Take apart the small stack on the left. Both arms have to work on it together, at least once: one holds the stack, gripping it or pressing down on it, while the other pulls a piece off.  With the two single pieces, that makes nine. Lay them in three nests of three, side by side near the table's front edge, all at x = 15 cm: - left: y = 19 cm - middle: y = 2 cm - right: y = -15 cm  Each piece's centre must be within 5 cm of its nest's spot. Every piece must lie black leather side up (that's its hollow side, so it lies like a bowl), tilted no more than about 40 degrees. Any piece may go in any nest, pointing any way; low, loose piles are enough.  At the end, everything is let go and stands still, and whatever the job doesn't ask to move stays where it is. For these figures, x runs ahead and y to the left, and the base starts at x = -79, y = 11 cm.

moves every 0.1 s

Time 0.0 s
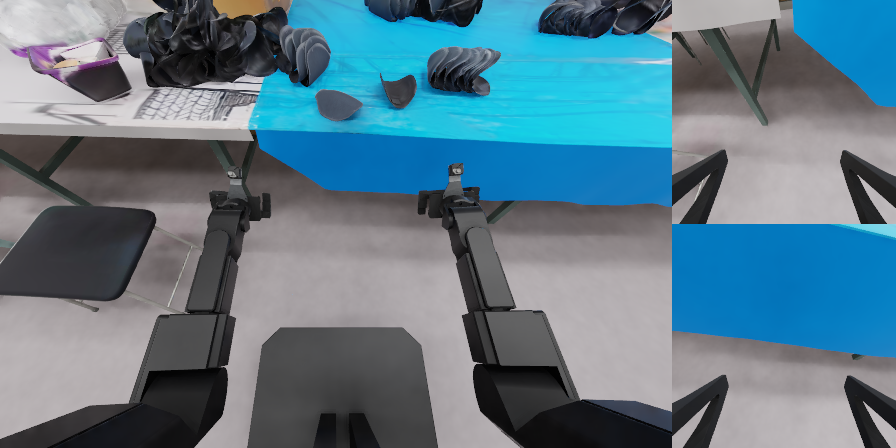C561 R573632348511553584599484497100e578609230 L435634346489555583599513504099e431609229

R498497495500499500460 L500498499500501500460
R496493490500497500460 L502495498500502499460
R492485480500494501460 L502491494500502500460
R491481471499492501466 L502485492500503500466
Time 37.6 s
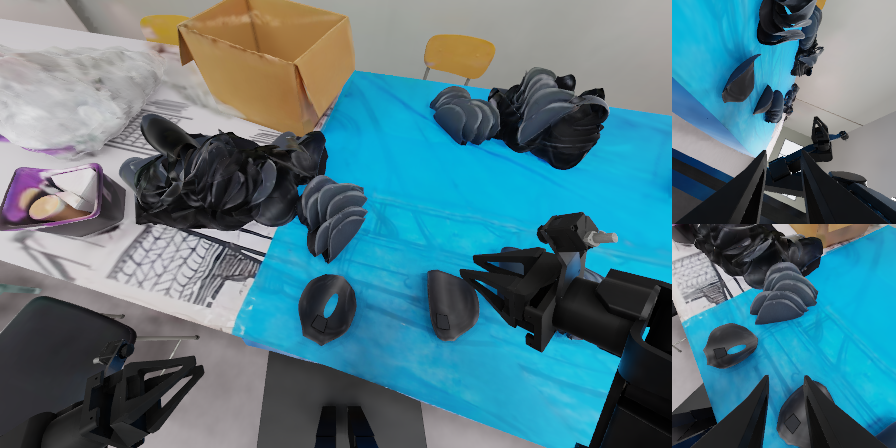C561 R546575274449562559576500565029e584599190 L450596243582522553500408539029e375530181

hold
hold
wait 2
R505500499499502502507
R510502497498503503507
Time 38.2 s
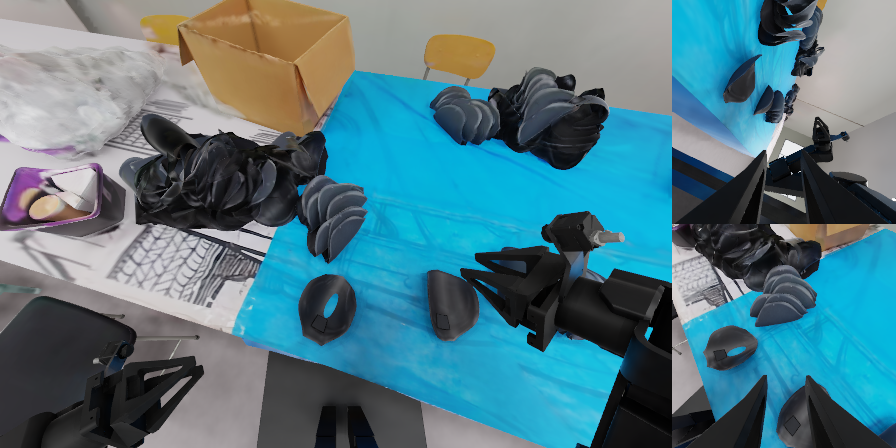C561 R546575274448560560576501564034e584598188 L450596243582523553500408539029e375530181

R519512493495507504500e518475465
R526522491492510506500e521466453
R530535486487510504500
R528534491489511506500
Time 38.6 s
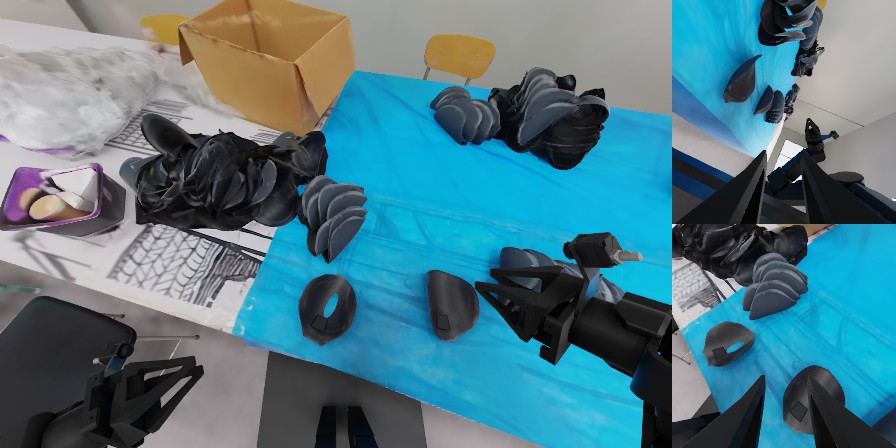C561 R555582271451561562583513554035e587589173 L450596243582523553500408539029e375530181

R523530494491510507500e495480472
R522532492491511508500e495480474
R523535490490510507500
R524535491490511506500
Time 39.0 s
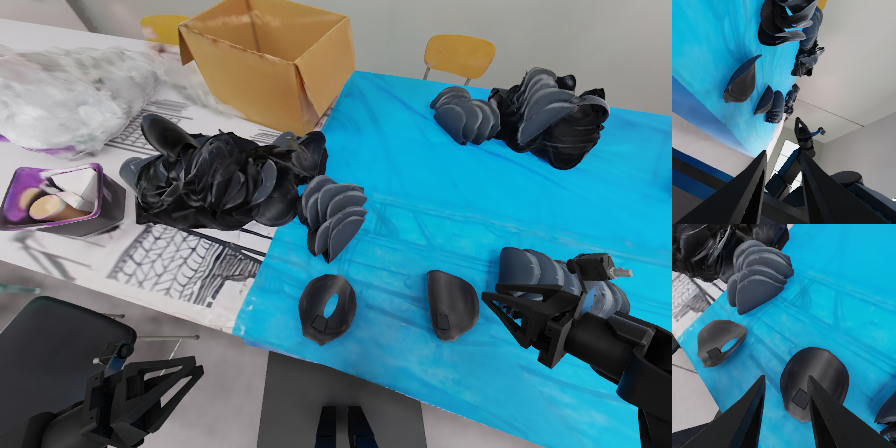C561 R563593269453562563588526541035e585583164 L450596243582523553500408539029e375530181

R522534492491511507500
R522534490491511508500
R522534490491511508500
R520536490491511507500
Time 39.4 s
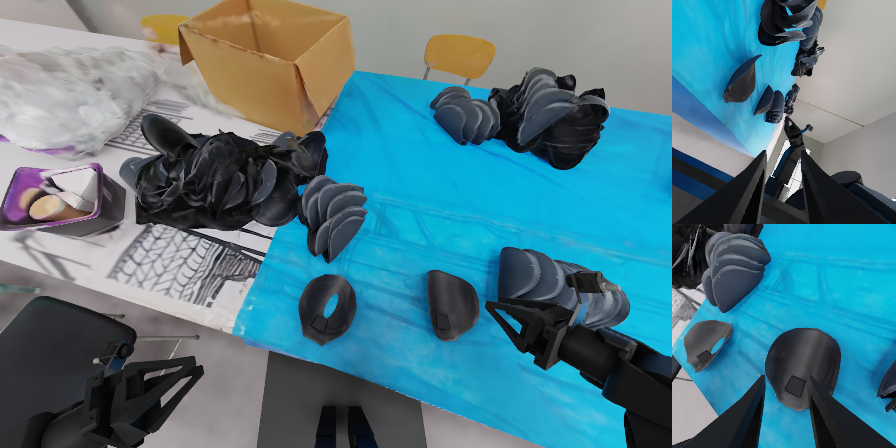C561 R570605267455563563589538525035e580582161 L450596243582523553500408539029e375530181

R518536491491511508500
R517535491491510507500
R512523493494507505500
R509518495495506504500
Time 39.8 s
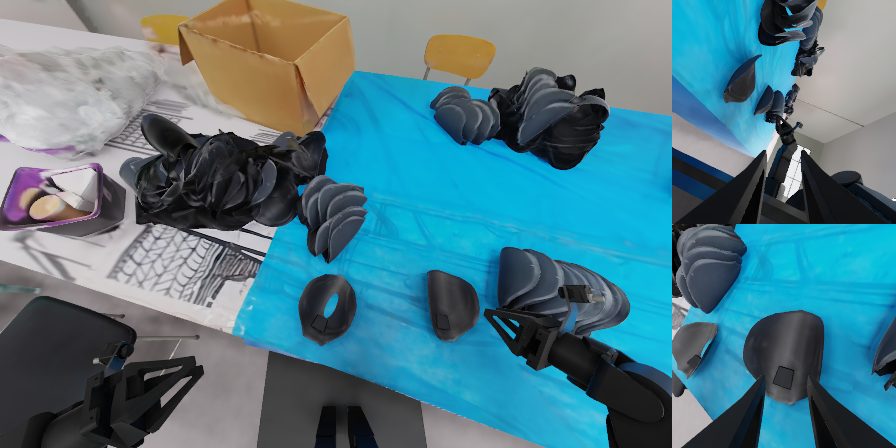C561 R575615265457565562588546513035e578582160 L450596243582523553500408539029e375530181

R508517496496506504500
R508518496496506504500
R507516496496505504500
R505512498498504503500
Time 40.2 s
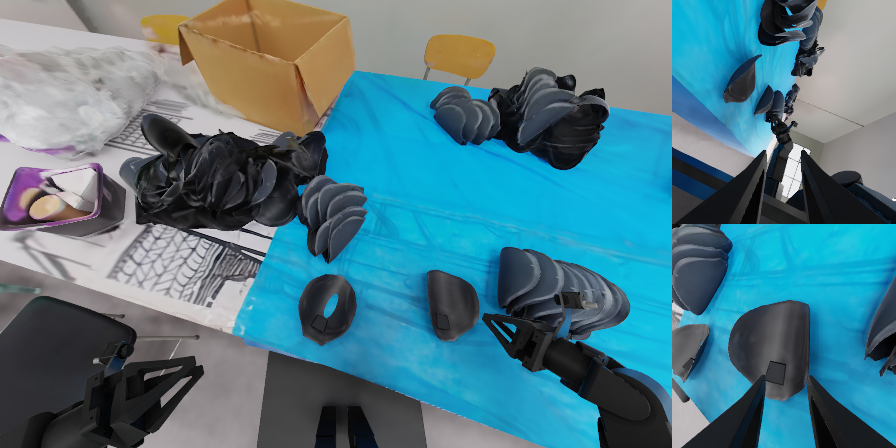C561 R577621264457566562586551505035e577582160 L450596243582523553500408539029e375530181

R504508500499503502500
R504507500498503502500
R504507500498503502500
R504508500499503502500
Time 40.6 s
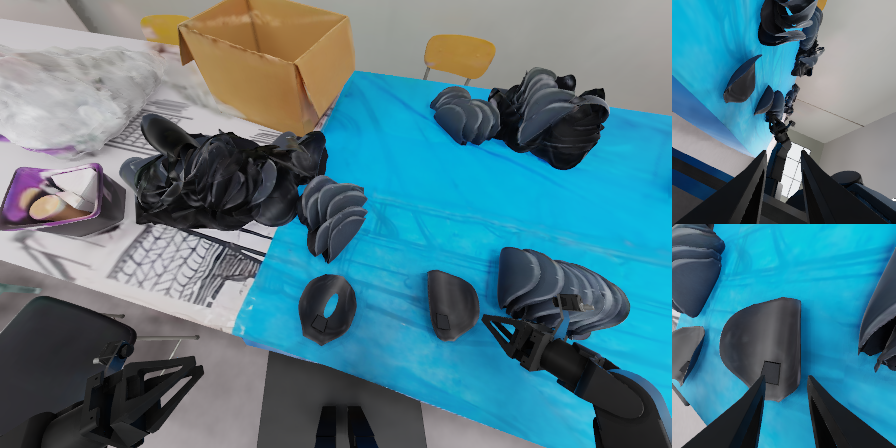C561 R578624263458567561585552502035e576583160 L450596243582523553500408539029e375530181

R503508500499503502500
R503506500499502502500
R502503501
R502501501
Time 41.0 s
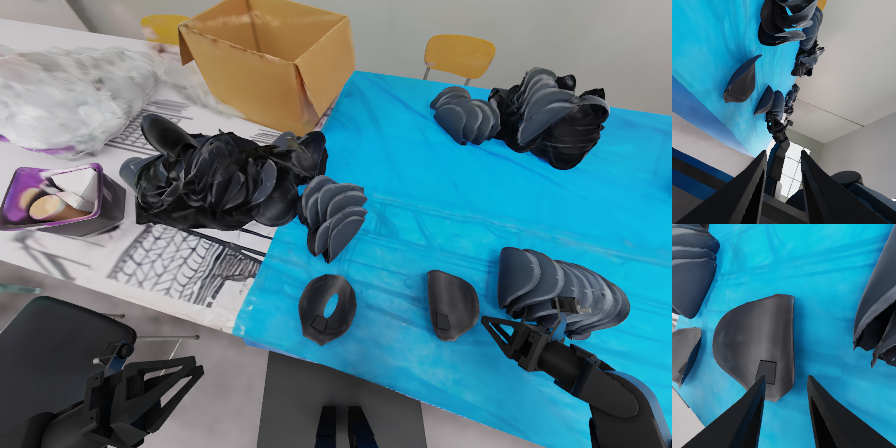C561 R579626263458567561584554499035e576583161 L450596243582523553500408539029e375530181

R502500501
R501500501
R501500502
hold
hold
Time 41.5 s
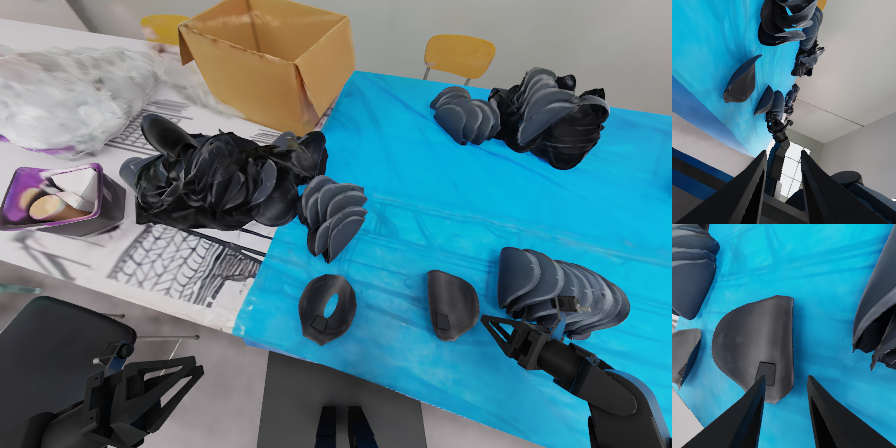C561 R579626264458567562584554499035e576583161 L450596243582523553500408539029e375530181

hold
hold
R500500500498499500500
R500501501497497500500
R498503504495494500500
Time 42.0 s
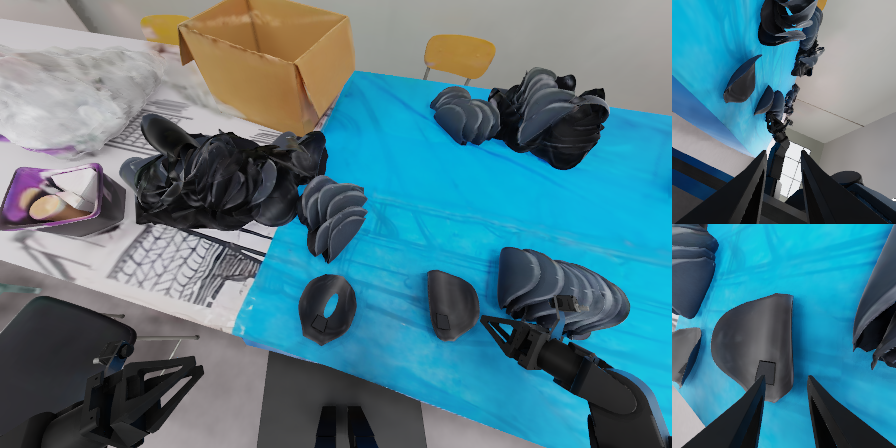C561 R579627263457568559584555499035e576584162 L450596243582523553500408539029e375530181

R499507506493492500500
R496509509494492500500
R494512509494493500500
R492513507496495500500
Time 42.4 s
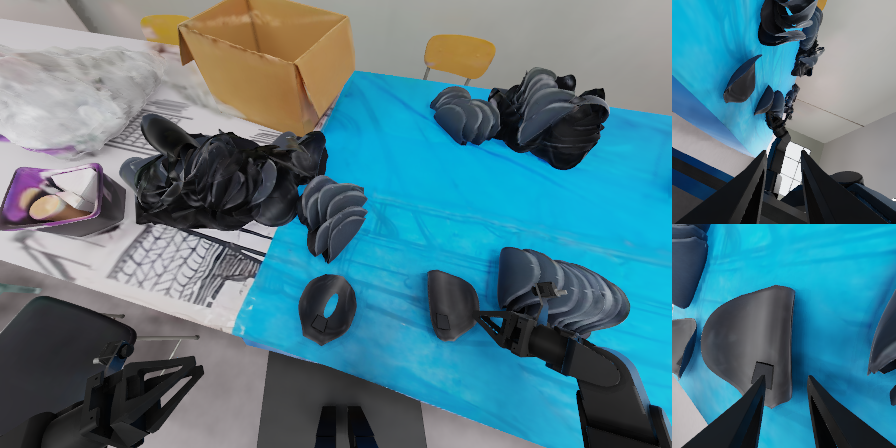C561 R577631267451572550583555501035e581587167 L450596243582523553500408539029e375530181

R493512507498497499500
R494510504
R494506503
R497504502
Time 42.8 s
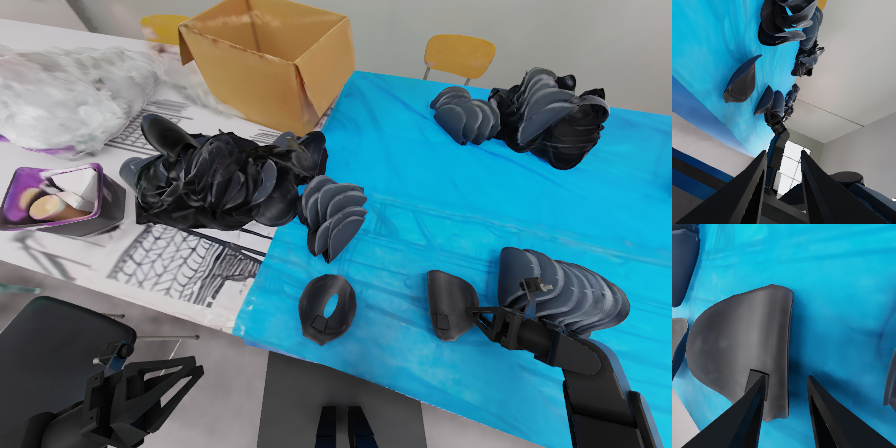C561 R576634269451572549584555502035e582589170 L450596243582523553500408539029e375530181

R497503501
R497502500499499500465
R497501499499499500465
R497500499499499500480
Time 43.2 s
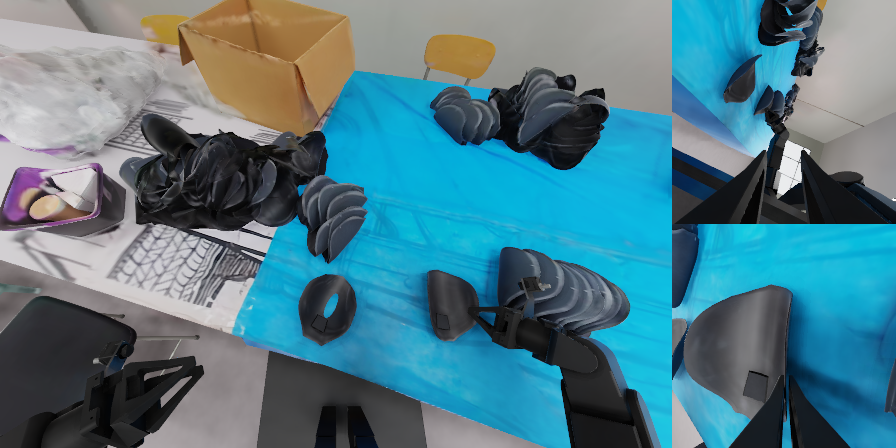C561 R576634269451573549584555502004e582589170 L450596243582523553500408539029e375530181

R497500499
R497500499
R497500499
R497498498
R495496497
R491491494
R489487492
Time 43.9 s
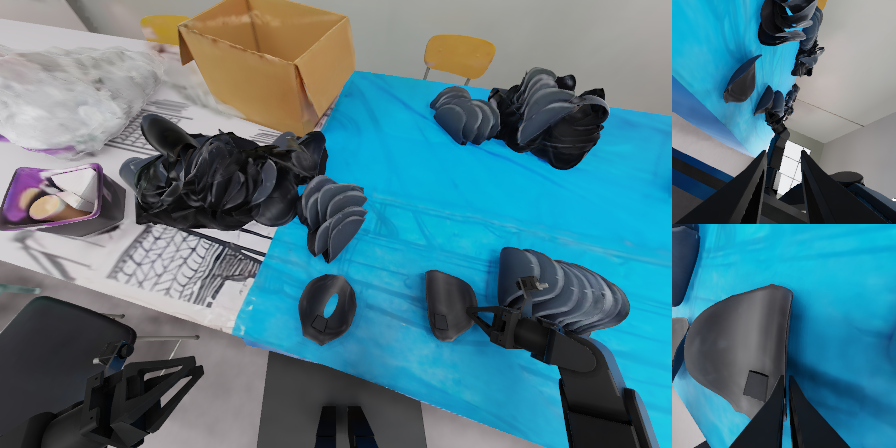C561 R574633268451573548584555502004e581589170 L450596243582523553500408539029e375530181

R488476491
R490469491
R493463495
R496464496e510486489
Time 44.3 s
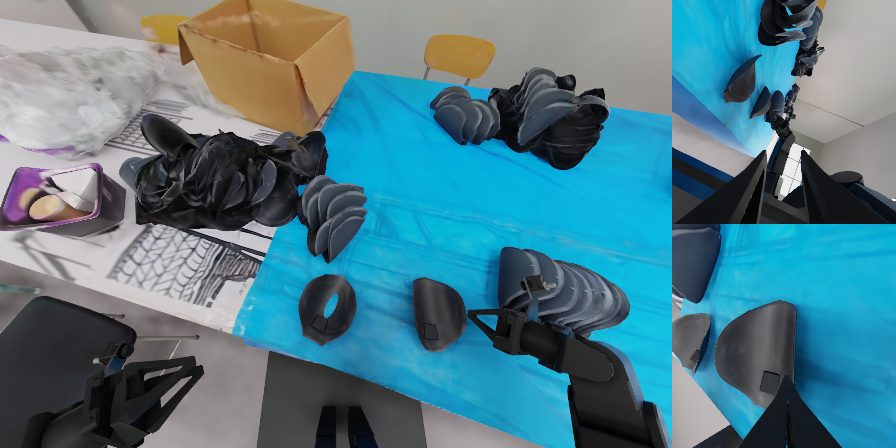C561 R570626266450573547583556502000e579587167 L450596243582523553500408539029e375530181

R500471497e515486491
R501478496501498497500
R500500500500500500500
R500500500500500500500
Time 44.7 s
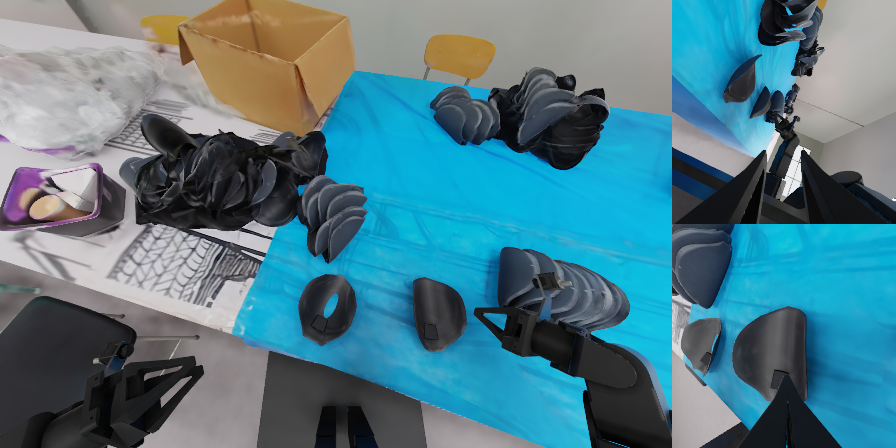C561 R569619266451572548583556501000e582585165 L450596243582523553500408539029e375530181

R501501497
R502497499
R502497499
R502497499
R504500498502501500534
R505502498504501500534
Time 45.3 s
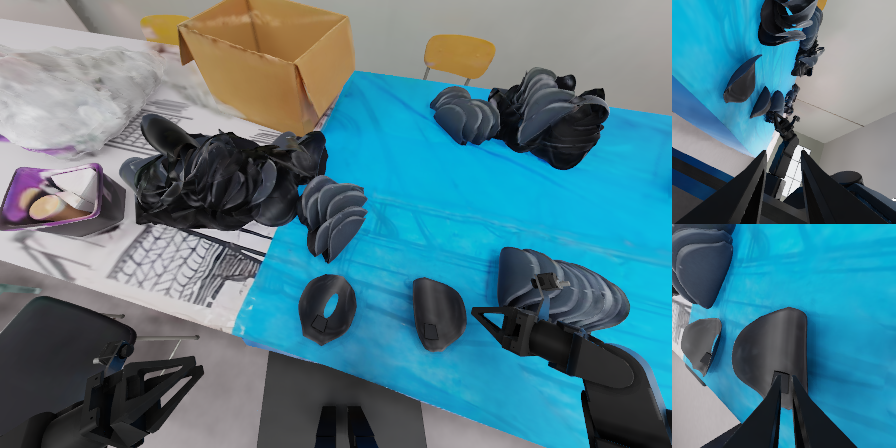C561 R569619266451571550583555503019e582585165 L450596243582523553500408539029e375530181

R506507495502501501525
R508511493501502501506
R508510494501503501500
R507508494
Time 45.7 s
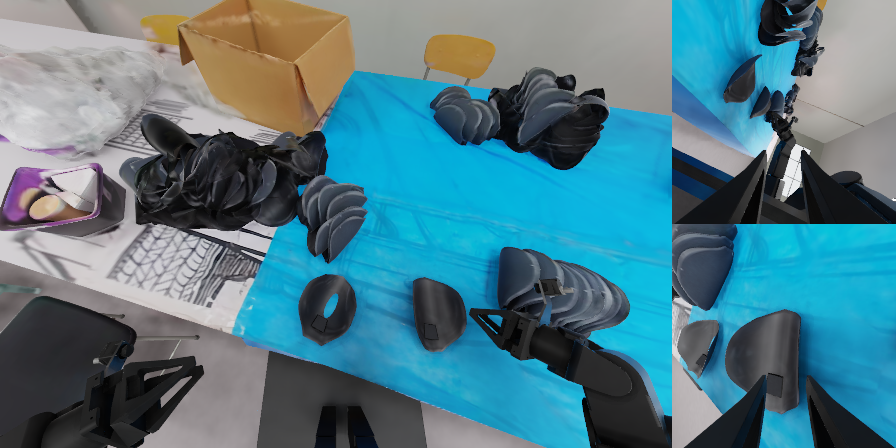C561 R571621266451569553583556505034e582583163 L450596243582523553500408539029e375530181

R505507495500502501500
R505507496502502502500
R505508494
R505507493
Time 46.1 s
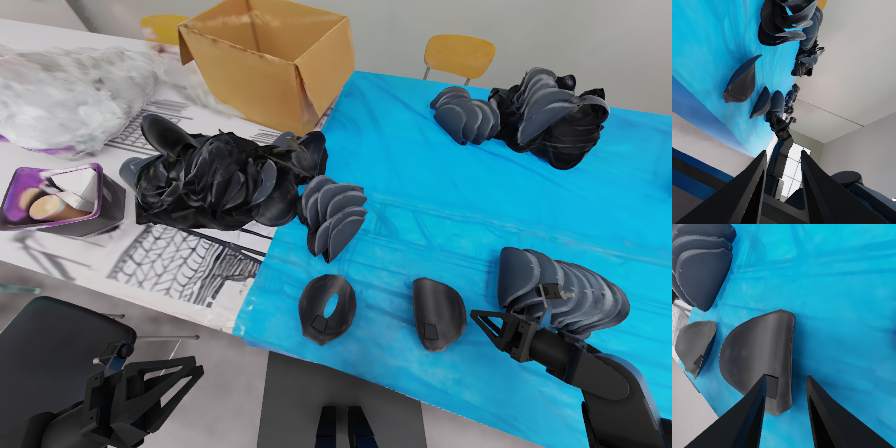C561 R572623266451567555582556505034e582583163 L450596243582523553500408539029e375530181

R502503495
R502501496
R502501496
R502502497
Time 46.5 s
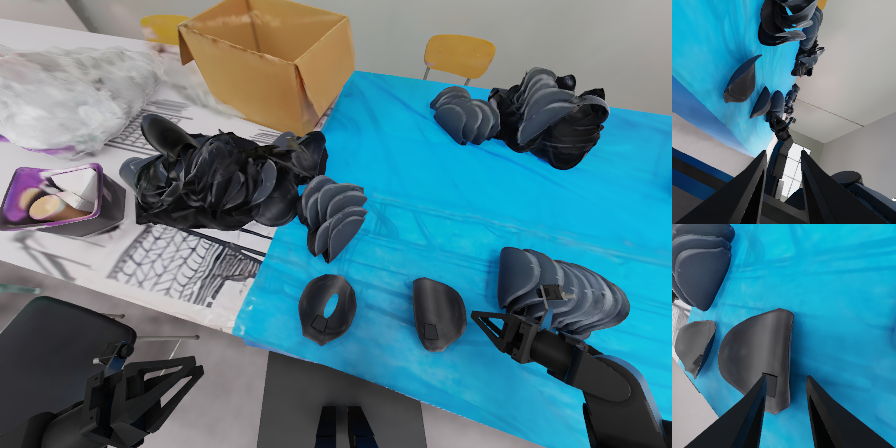C561 R573624265451567555582557505034e582583163 L450596243582523553500408539029e375530181

R501502497
hold
hold
hold
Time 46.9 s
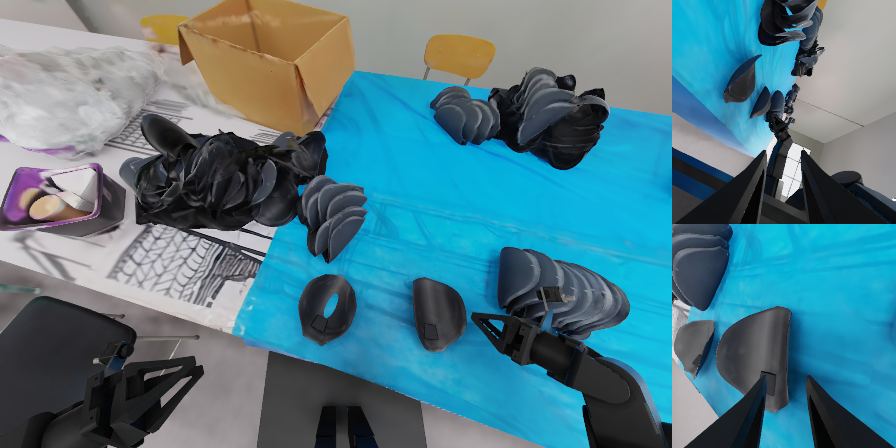C561 R573624264451567555582557504034e581583162 L450596243582523553500408539029e375530181

hold
R499501502
R497504503
R494508507
R491511511501500500500
R488511515
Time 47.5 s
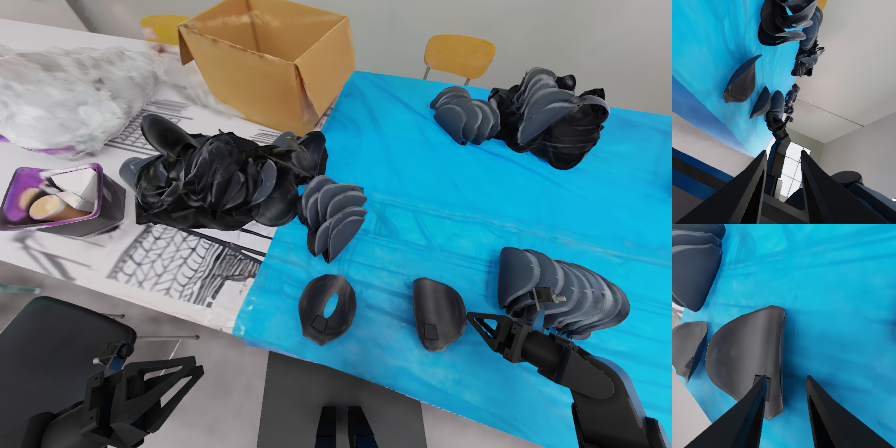C561 R572628266452568556582557502034e580584163 L450596243582523553500408539029e375530181

R487511515
R489508512
R491505511
R494502509
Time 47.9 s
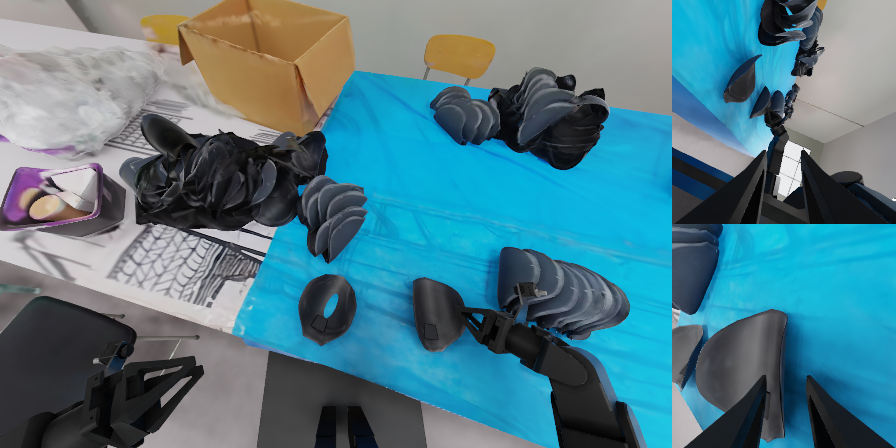C561 R569632269452567556582557502034e578587166 L450596243582523553500408539029e375530181

R495501507
R496499505501499501467
R496498505501499501467
R497498505501499500482
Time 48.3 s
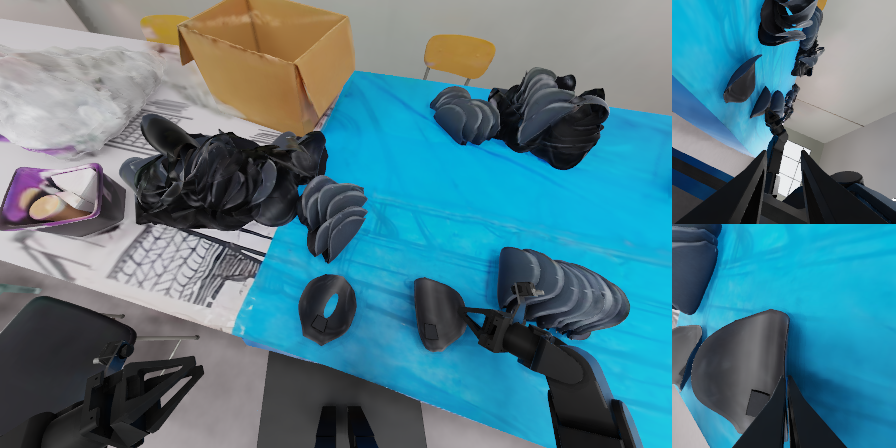C561 R569632269451567556582557502002e578588167 L450597243582523553500408539029e375530181

R497498505
R498498504
R499498502
R500495501
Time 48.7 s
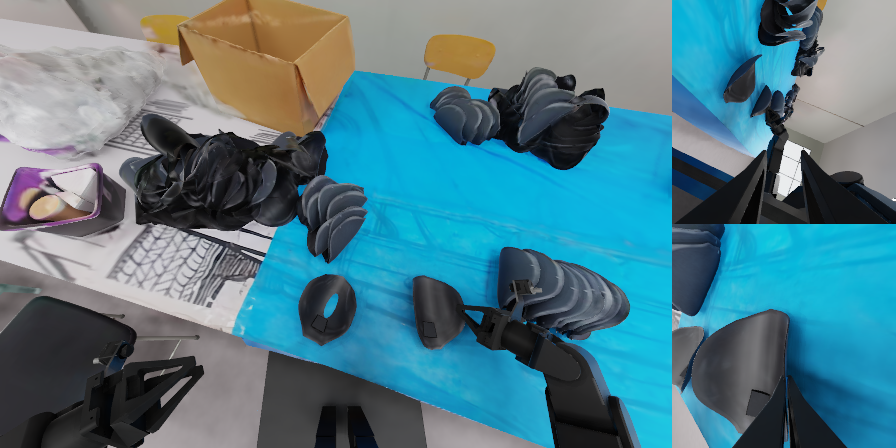C561 R568632270451567556582558503002e578588167 L450597243582523553500408539029e375530181

R499492501
R499480502
R499469502
R499460502503499499499
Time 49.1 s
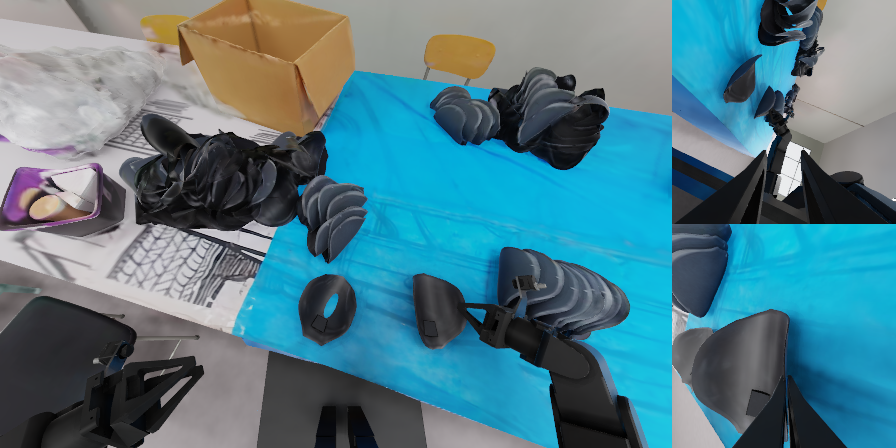C561 R567627270450567555581559503002e578588167 L450597243582523553500408539029e375530181

R502458501
R502464499502500498499
R502472498502499498499
R502483498
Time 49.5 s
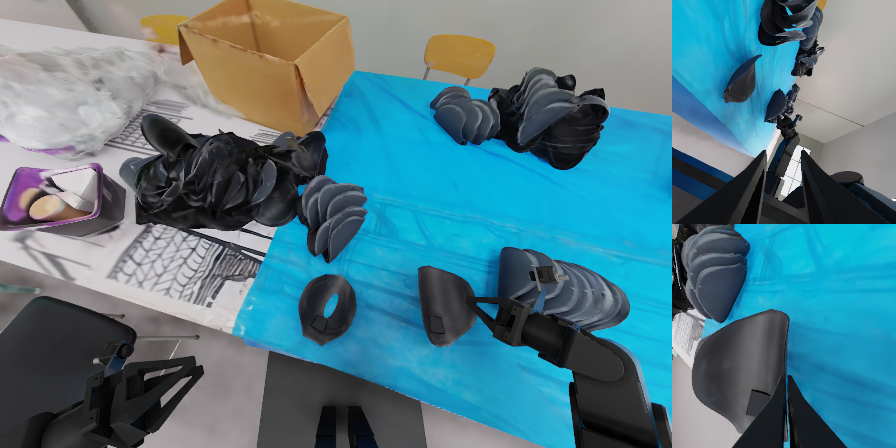C561 R566617271449566556580559503002e577588167 L450597243582523553500408539029e375530181

R504491498
R504494497
R504495497
R504495497
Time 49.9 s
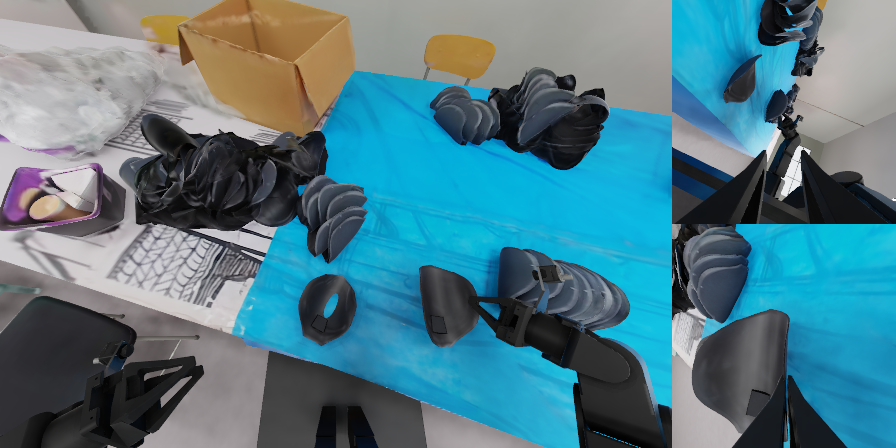C561 R566615271450566556581559504002e578587167 L450597243582523553500408539029e375530181

R502496498
R501497499
R501498499
hold
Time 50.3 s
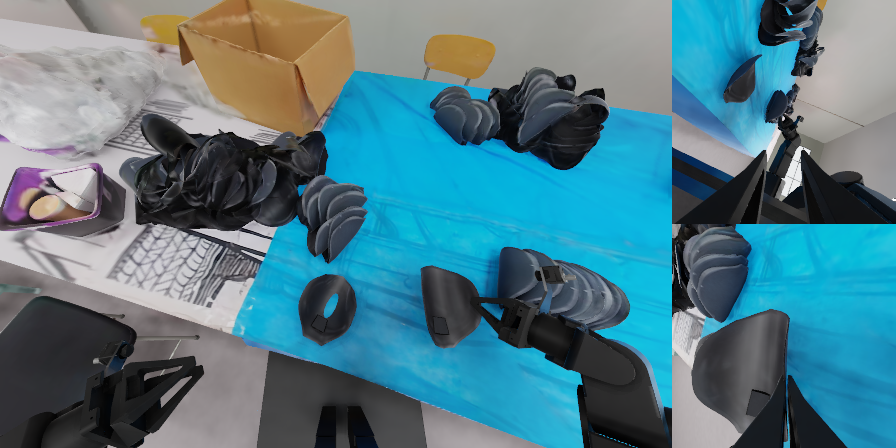C561 R567615270450566556581558504002e579587166 L450597243582523553500408539029e375530181

hold
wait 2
R497499501500498500499
R494499501500496500499
R486501504500491499499 L502499506502501501500
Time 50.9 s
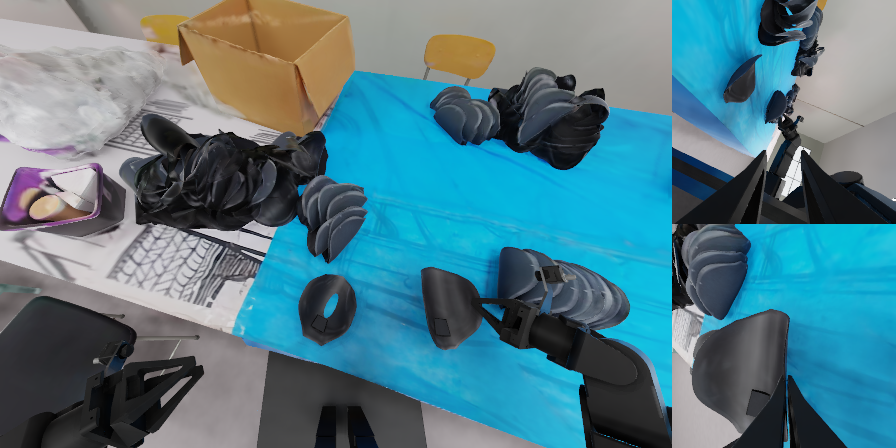C561 R566615270449567554582557506002e581587167 L450597243582523553500408539029e375530181

R479503506500486500499 L504499513503502503500
R476505509501484500499e529503520 L508497527506504505500
R477508509500483500499e533502524 L512495534508507507500
R483510504498486499499 L513491529508506504500
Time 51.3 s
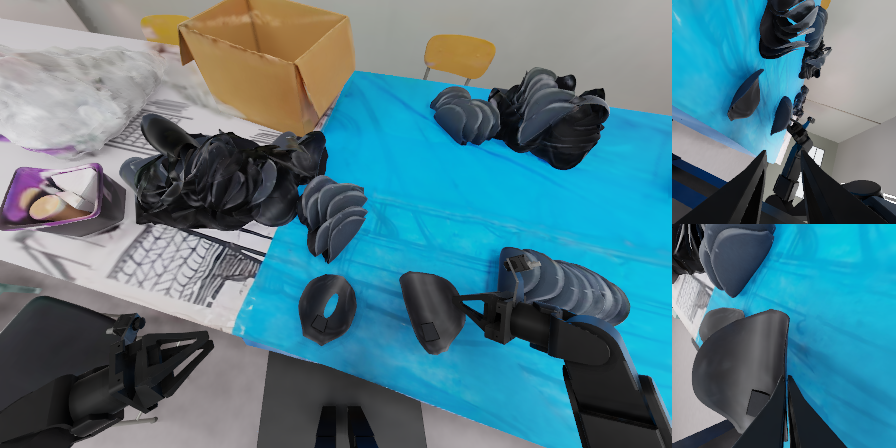C561 R558616271439568542579556525002e590587173 L451598253581528551511406534029e373535187

R485508507499490500499 L514491528507506503500
R483508506500489501499 L515497530506507506500
R483509506500488500499e524501524 L515493538509508506500
R490509506499492499499e524498520 L512492527507505503500e503521509
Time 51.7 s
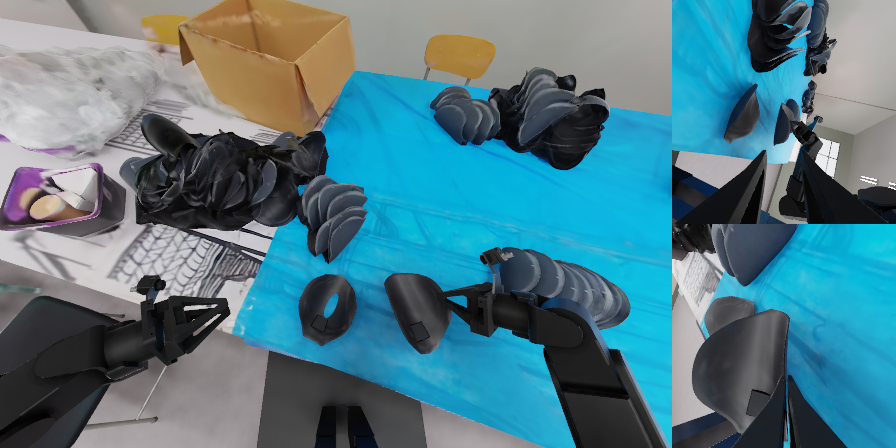C561 R552618273434568532575556537002e596589180 L455599265583532546522406526029e372542195

R491509503498490499499 L513495524506505504500e506525507
R488510504499490500499 L514497530506505505500
R487510506499489500499 L517492540510506504500
R492509505499492499499e517499522 L513494527507504503500
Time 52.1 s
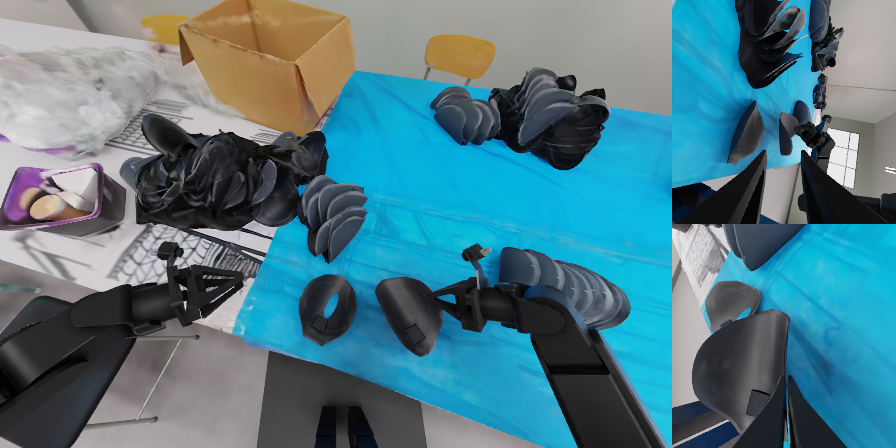C561 R547620273431568523569555546002e601589187 L459599277583536542532407516029e374552202

R494511505499494500499e518497519 L512498525505503502500e511530511
R496514501498493499499 L513503528505505505500e514534516
R494516503499494500499 L514498541508504504500
R495512504499496500499 L510499529505503503500
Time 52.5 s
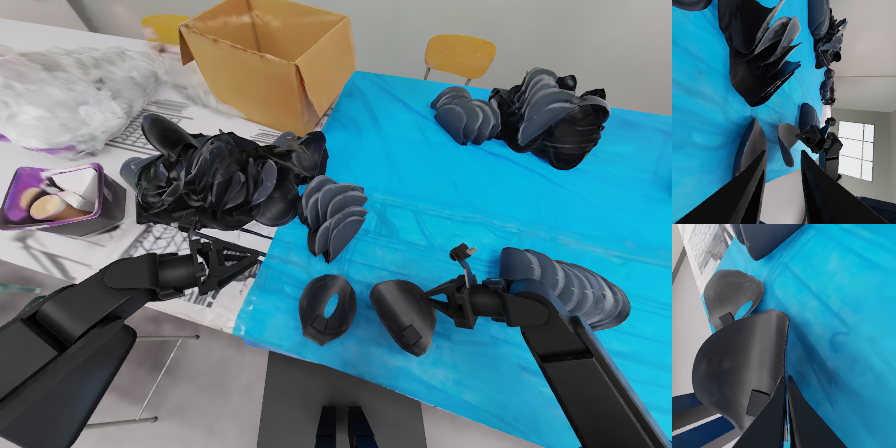C561 R545624273429568517565555552002e606589192 L462600288583540539540409508029e377562209

R499513503e506499512 L509502527504503503500
R500513503499498499499e507498510 L512505529505505505500
R501515501499497498499 L514501540507505505500
R499511504 L510500529505503504500
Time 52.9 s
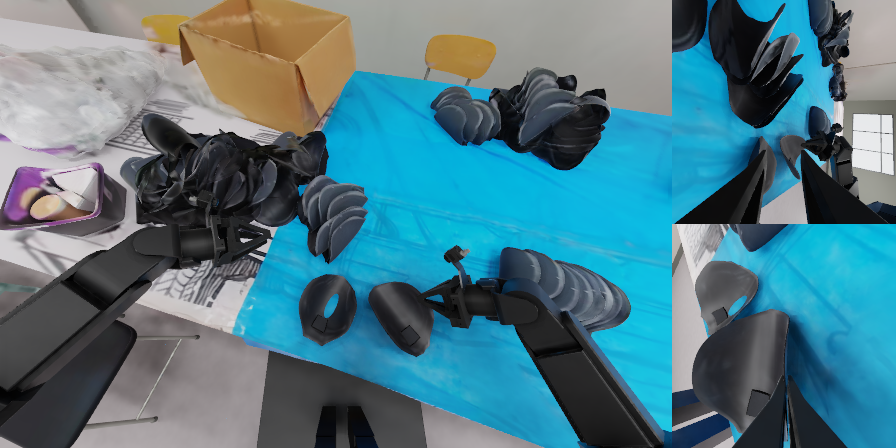C561 R545628274429569515564555553002e607588194 L465602298582544536547412500029e380568219

R499508503 L510503527504503504500
R498506503 L512505529504505505500
R498506503 L515501540506505505500e519519537
R498505503 L511500530505503504500e515514526
